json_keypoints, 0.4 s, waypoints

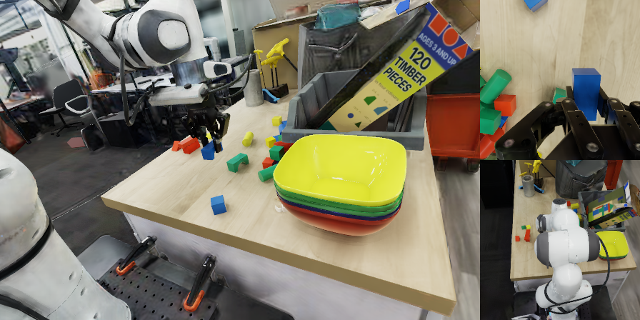R 421 -30 94, -3 -1 -100, -7 100 -1, 31. Camera -24 -416 356, 72 50 -48, 47 -86 -19
{"arm": {"points": [424.8, -29.5, 214.3, 423.0, -56.0, 94.6, 419.7, -5.0, 94.2]}}

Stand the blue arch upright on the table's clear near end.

{"arm": {"points": [380.2, -6.0, 182.6, 383.4, -15.3, 62.6, 377.7, 3.8, 62.6]}}
